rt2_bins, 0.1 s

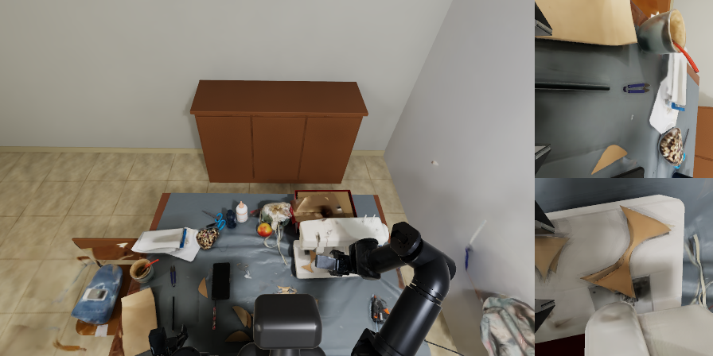R 444 -251 99, 48 15 -86, 88 -14 46, 63. L 182 408 63, 81 18 -56, 22 -98 0, 94. Camera -80 44 1269, 65 0 -76, 1 -100 1

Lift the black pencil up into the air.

0 128 127 129 128 128 127 103 128 128 128 128 128 128 29
